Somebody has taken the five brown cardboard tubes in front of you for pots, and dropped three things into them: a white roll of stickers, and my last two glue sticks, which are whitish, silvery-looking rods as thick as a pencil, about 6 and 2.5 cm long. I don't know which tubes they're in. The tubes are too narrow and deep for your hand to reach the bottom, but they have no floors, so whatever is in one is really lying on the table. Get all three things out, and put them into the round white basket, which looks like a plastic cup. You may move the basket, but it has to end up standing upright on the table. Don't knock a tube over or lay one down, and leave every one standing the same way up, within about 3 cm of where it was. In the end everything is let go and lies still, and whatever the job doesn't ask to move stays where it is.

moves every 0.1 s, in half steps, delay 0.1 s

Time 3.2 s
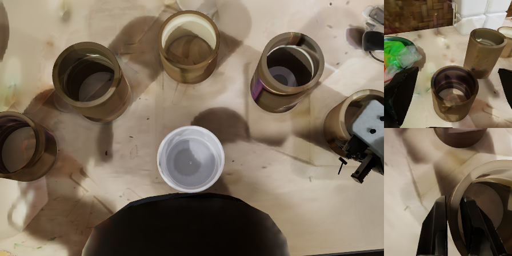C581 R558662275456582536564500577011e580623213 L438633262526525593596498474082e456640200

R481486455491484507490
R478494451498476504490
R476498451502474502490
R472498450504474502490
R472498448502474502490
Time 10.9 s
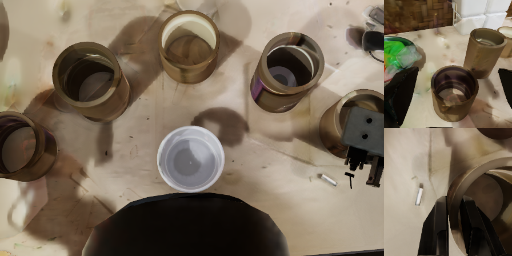C581 R560662272460591513532501595010e588605223 L438633262526525593596498474082e456640200

R504504500
R504504500
R504504500
R504504500
R506504501
R506504501
R504504500
R504504500
R504504500
R506504501
R506504501
R504504500500504498523
R504504500500502498523
R504502500500502498517
hold
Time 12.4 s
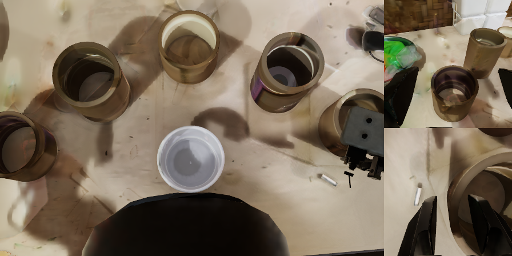C581 R561663272461591513533501594031e588605223 L438633262526525593596498474082e456640200

hold
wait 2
R500468502
R498438502
R491428491503510506500
R486432484507520511500
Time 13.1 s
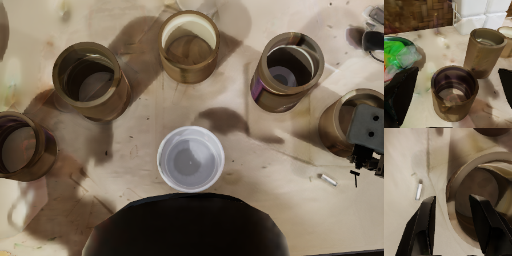C581 R562656271462591514535500594031e588603220 L438633262526525593596498474082e456640200

R485454476510528515500
R483472476512532516500
R483492470512536516500
R484498468510536513500
R487524472509528511500
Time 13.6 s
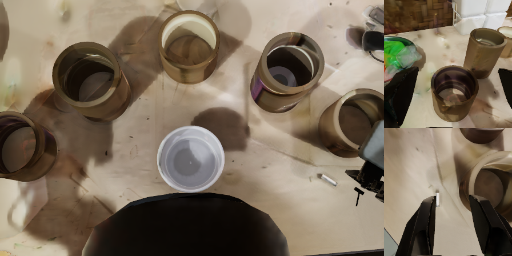C581 R559651264458585532559499581031e585606208 L438633262526525593596498474082e456640200

R488546478507520509500
R492560487503508504500
R493558491
R495552493
R495534495
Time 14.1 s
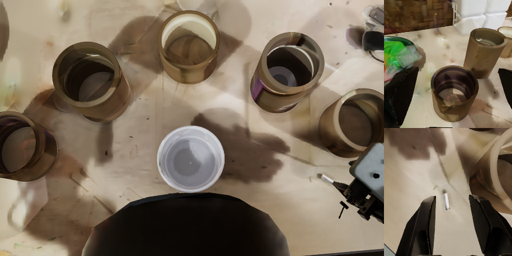C581 R558662262458582539566499575031e581611201 L438633262526525593596498474082e456640200

R495528495
R495524495
R495524495
R495522495
R495520495
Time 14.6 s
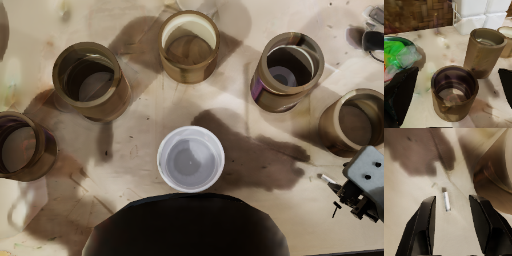C581 R558667262458582538566499575031e580613201 L438633262526525593596498474082e456640200

R495518495
R493516495
R492516497
R492512497
R495508495
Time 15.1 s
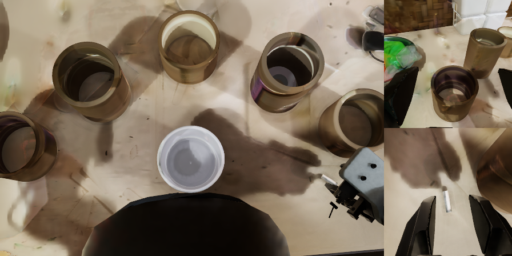C581 R558670262458583538566499575031e580614201 L438633262526525593596498474082e456640200

R495504495
R493502495
R493502495
R493502495
R494500497
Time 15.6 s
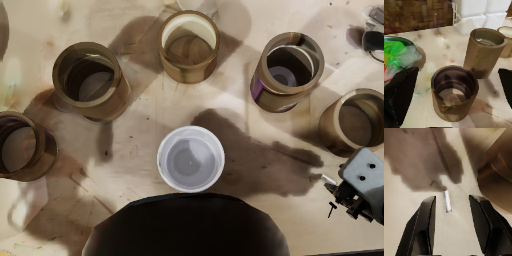C581 R557670262458582538566499575031e580614202 L438633262526525593596498474082e456640200

R496500498
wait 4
R498508498500498500500
R498516498500494500500
R500520498500494500500
R500518498500494500500
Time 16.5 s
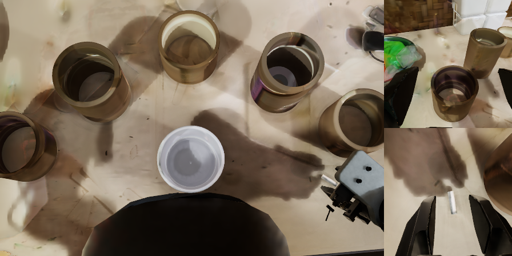C581 R557672261456582537564500577031e580615202 L438633262526525593596498474082e456640200

R500516498500494498500
R500516498500494498500
R500516500500494500500
R502514500
R502508500
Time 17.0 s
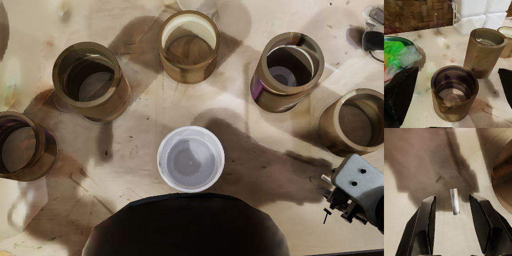C581 R556675261455582535561499579031e579616202 L438633262526525593596498474082e456640200

R502506500
R504506498
R504506498
R504504498
R504506497
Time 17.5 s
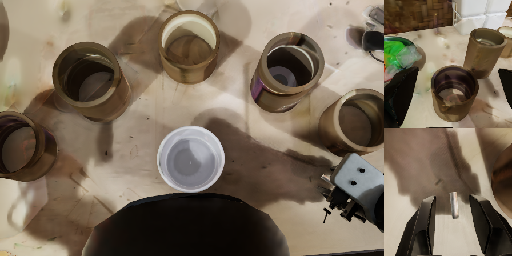C581 R556675261454581536560499580031e579616203 L438633262526525593596498474082e456640200

R504504497
R504504498
R504504498
R504504498
R504504497
R502504496
R502504498
R502504496498500498468
R502504496498500498468
R504504497498502498483
R506504499
R506504497
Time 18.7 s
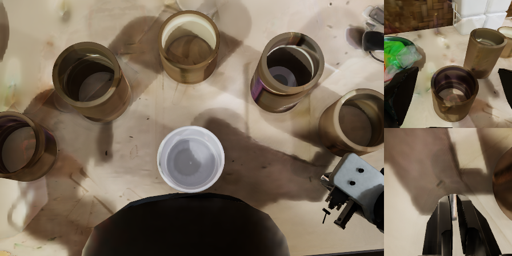C581 R555675261453581535559499581005e580615202 L438633262526525593597498474082e456640200

R506504497
R502470498505500509496
R498438500514498518496
R473418505516484520496
R449412518520472517496
R442422515515464512496
R441430509513464510496
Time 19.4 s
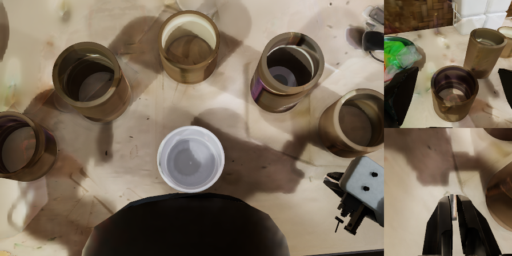C581 R551663261443574535550498587005e581612202 L438633262526525593597498474082e456640200

R437440508509462505496
R431446508508458503496
R429458506504456498496
R427470501502456498496
R430484498498458496496
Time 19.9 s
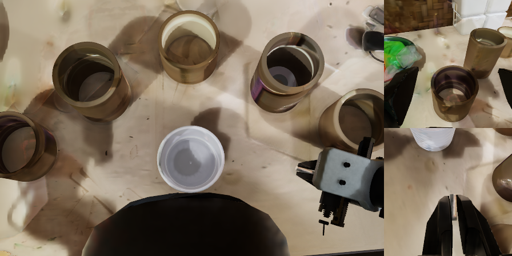C581 R537652263435573519520492598005e585610213 L438633262526525593597498474082e456640200

R430494496497458494496
R432500492495458489496
R435506490493458489496
R439510487492460485496
R443512487492460481496
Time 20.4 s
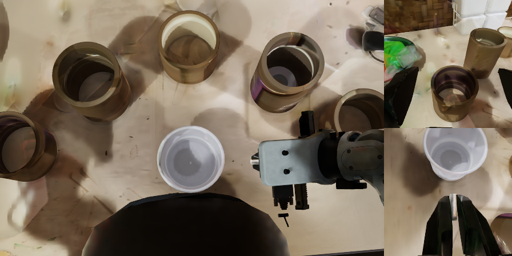C581 R521650265437577498486491599005e584612236 L438633262526525593597498474082e456640200

R449514490497464475496
R453514492499464474496
R458516497502468470496
R462514501506470468496
R479510504505482478496
